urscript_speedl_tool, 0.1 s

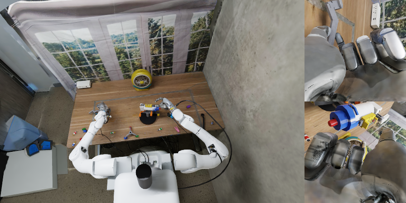R 11 1137 717, -86 50 11, -29 -30 -91, 41, tips -40 -140 239, -38 -192 240, -11 -149 138, 8 -150 135, 27 -154 126. L -536 1358 779, -75 64 15, 12 -9 99, 12, tips -49 156 230, -49 176 230, -27 152 133, -6 155 129, 17 164 122. Camera 1406, -1 84 55, 100 1 0

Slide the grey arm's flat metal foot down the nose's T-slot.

speedl(in_tool([0.000, 0.000, 0.000, 0.00, 0.00, 0.00]), a=5) # right
rq_move(138) # right
set_thumb([0.000, 0.000, 0.000]) # right
set_index([0.000, 0.000, 0.000]) # right
set_middle([0.000, 0.000, 0.000]) # right
set_ring([0.000, 0.000, 0.000]) # right
set_little([0.000, 0.000, 0.000]) # right
speedl(in_tool([0.046, -0.011, -0.013, 0.09, -0.70, -0.27]), a=5) # left
rq_move(255) # left
set_thumb([0.000, 0.000, 0.000]) # left
set_index([0.000, 0.000, 0.000]) # left
set_middle([0.000, 0.000, 0.000]) # left
set_ring([0.000, 0.000, 0.000]) # left
set_little([0.000, 0.000, 0.000]) # left
